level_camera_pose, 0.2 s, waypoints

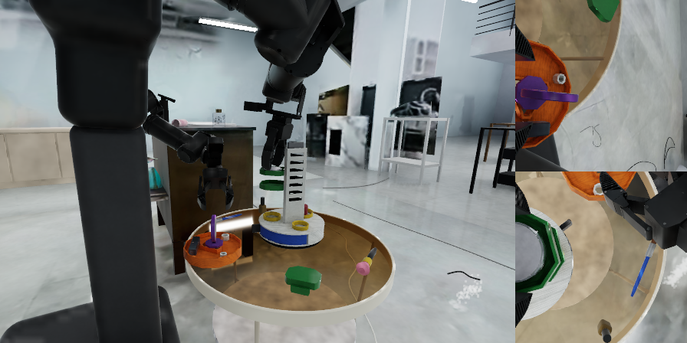R 44 157 805, -19 98 9, 44 1 90, 70. L -121 266 738, 14 53 -84, -98 -2 -18, 57. Camera 377, 0 21 98, 100 -1 0
R511539451481598509544501590070 L470566435514553416402498482057

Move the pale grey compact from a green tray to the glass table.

R510540451482598508544501590042 L470564442524553419406492467071
